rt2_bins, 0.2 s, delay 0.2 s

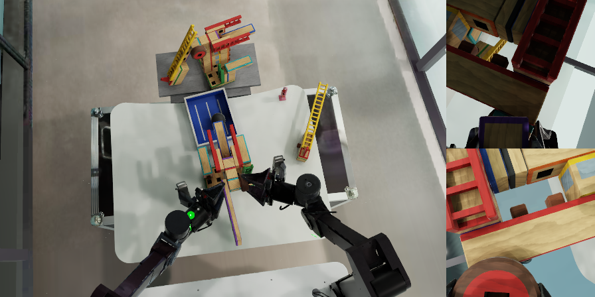R 341 -66 193, 42 89 -20, -38 -2 -92, 51. L 328 1 197, 63 -74 -25, 40 3 92, 31. Camera 150 25 1200, 29 -4 -96, -13 -99 0

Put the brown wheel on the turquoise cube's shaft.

0 127 129 128 125 128 119 159 127 127 128 125 129 135 212
